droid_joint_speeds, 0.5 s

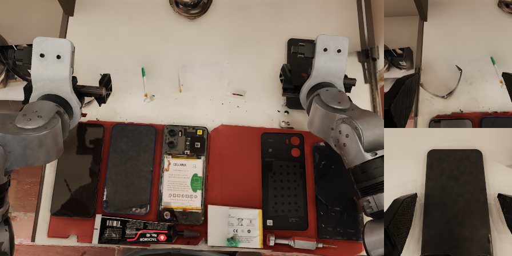R joints -48 -43 30 19 75 39 -31, 416 -193 23, 74 -4 -67, -5 -100 0, 79. L joints -40 45 4 -15 -104 75 66, 351 180 115, 75 -2 -66, -4 -100 -1, 81. Camera 97 -1 676, 30 1 -95, 4 -100 0

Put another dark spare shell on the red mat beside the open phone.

[-0.03, 0.03, 0.03, 0.09, -0.06, -0.04, 0.06, 0.04, -0.07, 0.07, -0.03, 0.05, -0.11, -0.01, 0.05, 0.00]
